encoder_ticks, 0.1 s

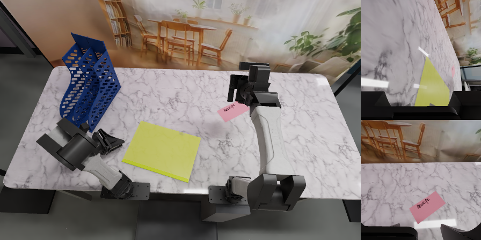R joints -1 72 72 -40 1 0, 341 -231 235, 76 -3 -65, -3 -100 0, 74. L joints 57 99 38 -45 63 37, 199 274 36, 68 -59 -44, 10 -51 85, 34. Camera -150 -1 894, 49 1 -87, 4 -100 1
2036,2871,2863,1592,2058,2052,74,2699,3180,2481,1539,2764,2467,34

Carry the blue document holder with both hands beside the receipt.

2036,2871,2863,1592,2058,2052,74,2711,3206,2505,1522,2756,2489,34
